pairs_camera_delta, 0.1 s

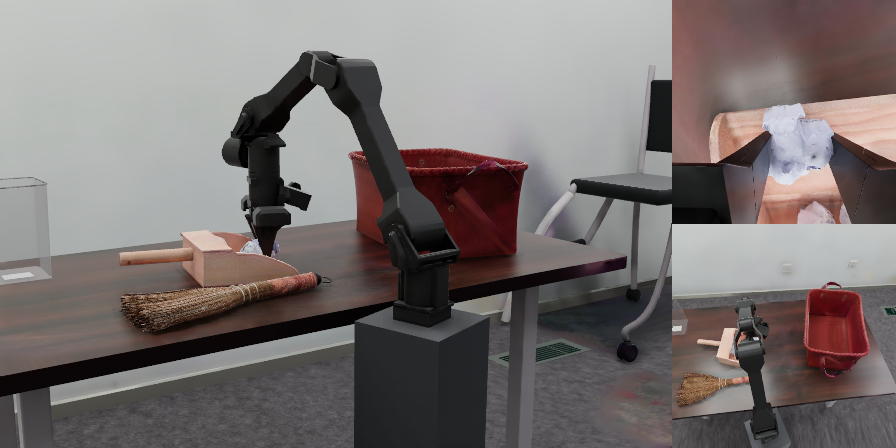R -132 46 1412, 0 98 19, 26 18 -95, 35. Camera 338, 0 -98 -19

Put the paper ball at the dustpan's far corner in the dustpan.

position x=+0 y=-12 z=-3 rotation rx=-0.2 ry=+0.0 rz=-0.1 grip=-35
